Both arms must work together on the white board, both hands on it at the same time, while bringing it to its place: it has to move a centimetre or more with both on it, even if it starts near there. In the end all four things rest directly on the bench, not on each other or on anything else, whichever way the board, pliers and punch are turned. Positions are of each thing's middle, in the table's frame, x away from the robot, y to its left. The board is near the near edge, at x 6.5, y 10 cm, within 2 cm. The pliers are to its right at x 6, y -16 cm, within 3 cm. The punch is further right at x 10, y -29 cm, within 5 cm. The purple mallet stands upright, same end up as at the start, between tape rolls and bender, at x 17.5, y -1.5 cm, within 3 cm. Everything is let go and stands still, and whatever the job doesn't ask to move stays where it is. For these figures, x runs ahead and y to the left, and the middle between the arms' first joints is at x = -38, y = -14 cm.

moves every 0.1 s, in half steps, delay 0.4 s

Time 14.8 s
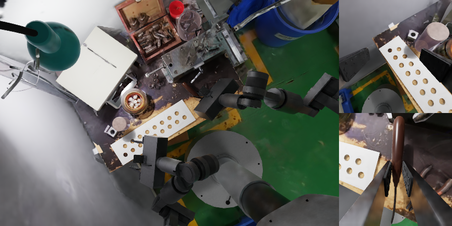C588 R528745278461590517566514574017e628711264 L462727219439579505509501600092e491723170

R598502537501532498490e548522492
R538502513500512500490e521510497
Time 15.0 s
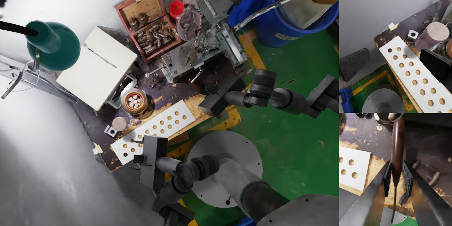C588 R539745284464591523576514563017e634715262 L462727219439579505509501600092e491723170

R506502501
hold
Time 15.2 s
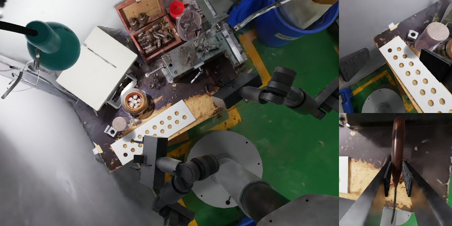C588 R555745291470591529587514548017e640718261 L462727219439579505509501600092e491723170

hold
hold
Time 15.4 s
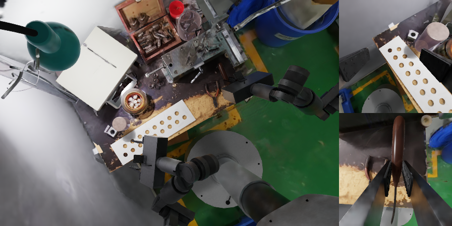C588 R560745293471591531589514543017e643720261 L462727219439579505509501600092e491723170

R505508503
R513516506
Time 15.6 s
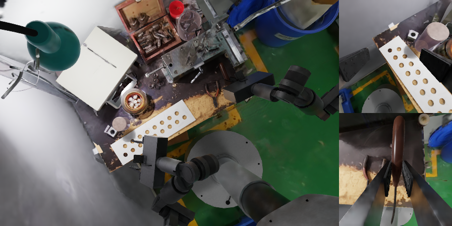C588 R560745293471591531589514543017e644720261 L462727219439579505509501600092e491723170

R513522506
R511524505
R509520504
R507518503500498500490
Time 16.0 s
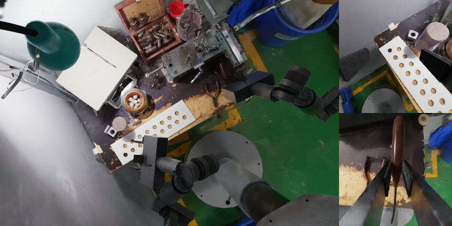C588 R561746294471591531590514542017e645721260 L462727219439579505509501600092e491723170

R502514501
R501510498
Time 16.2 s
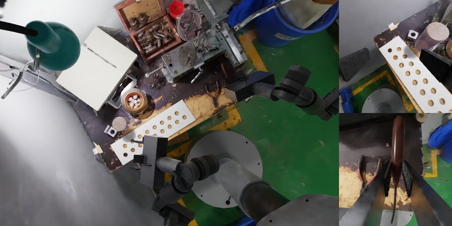C588 R562749294471590531590514542017e648721260 L462727219439579505509501600092e491723170

R501504498500500500532
R500502500500500500532
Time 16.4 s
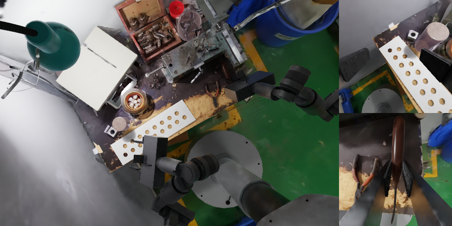C588 R563750295471590531589514543017e649722259 L462727219439579505509501600092e491723170

R500500500500500500519
hold
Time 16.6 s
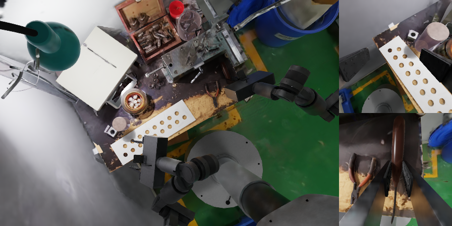C588 R563752294471590531589514543017e650722259 L462727219439579505509501600092e491723170

hold
hold
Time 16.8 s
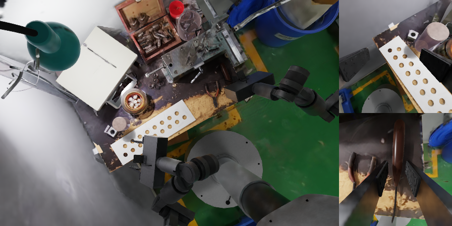C588 R563752294471590531589514543048e650723259 L462727219439579505509501600092e491723170

R500488500
R500476500
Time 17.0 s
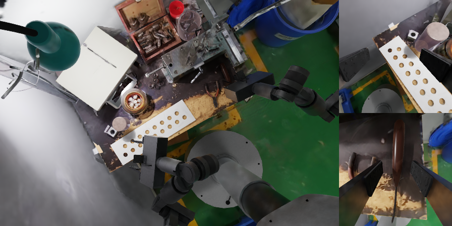C588 R563752294471590531589514543048e650723259 L462727219439579505509501600092e491723170

R500458500
R500446500
R497448501
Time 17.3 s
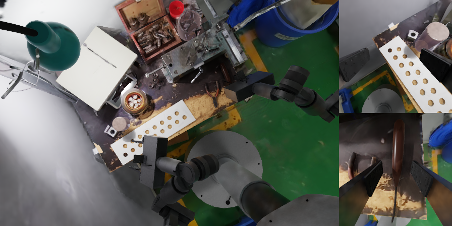C588 R563752294471591531589514543048e650722259 L462727219439579505509501600092e491723170

R497454501
R500476500
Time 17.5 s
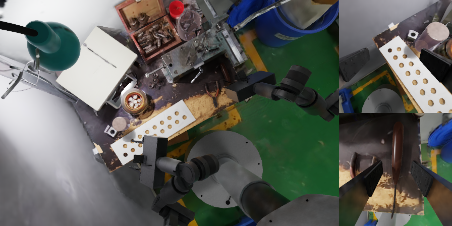C588 R564748294471591531589513543048e648721261 L462727219439579505509501600092e491723170

R500494500
hold
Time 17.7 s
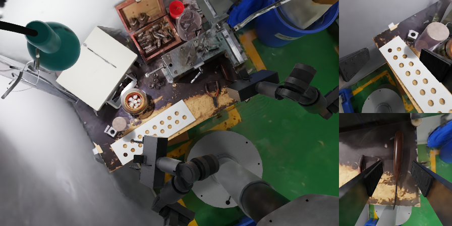C588 R563742294471591531589514543048e645719263 L462727219439579505509501600092e491723170

hold
R491504491498500499500e493496501
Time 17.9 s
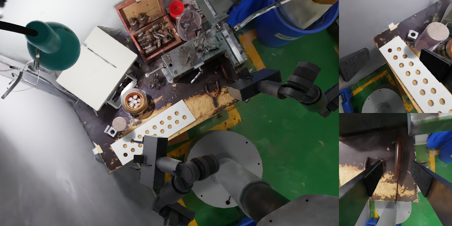C588 R563738295471590531589514543048e644718264 L462727219439579505509501600092e491723170

R471512473491504496500e473488505
R453522449484508492500e449476509
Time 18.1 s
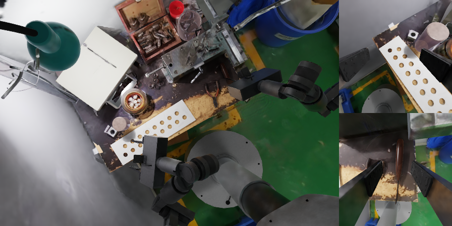C588 R563738295471590531589514543048e643718264 L462727219439579505509501600092e491723170

R445528434482510487500e436466510
R445530430483514483500e427456510
R455526437487516481500e427452510
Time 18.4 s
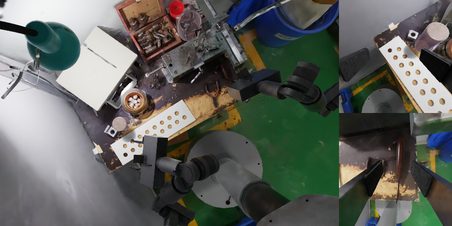C588 R561740292473592528590514541048e641717264 L462727219439579505509501600092e491723170

R468520450491516481500e433454506
R481514465495516482500e448462502
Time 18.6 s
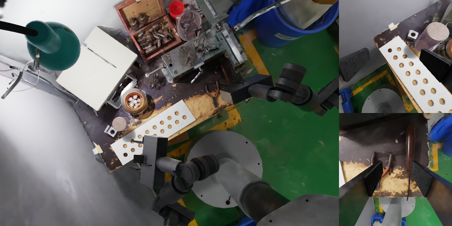C588 R555743285478595523593513536048e634713266 L462727219439579505509501600092e491723170

R490506480499510488500e468476503
R494500493e488490501
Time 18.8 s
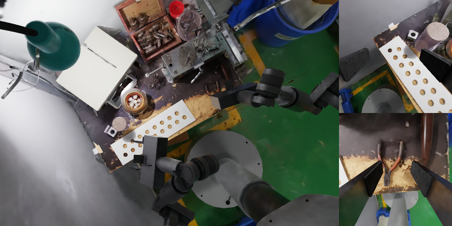C588 R550747277487597518595508529048e627709266 L462727219439579505509501600092e491723170

hold
hold
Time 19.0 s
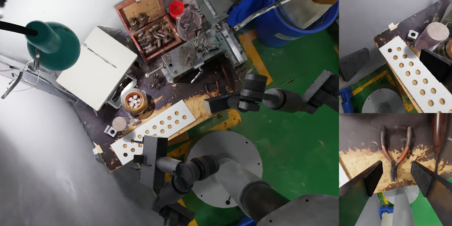C588 R548749273495598517597502522048e622705267 L462727219439579505509501600092e491723170

hold
hold
